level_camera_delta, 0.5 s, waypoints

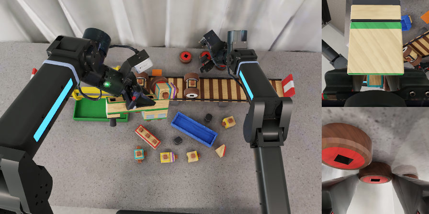R 175 829 504, -40 76 51, -78 0 -62, 51. L -35 574 221, 75 64 -15, -31 55 78, 31. Camera 845, -1 94 33, 100 1 0

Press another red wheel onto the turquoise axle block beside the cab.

R492412479511489497459 L500500500500500500469
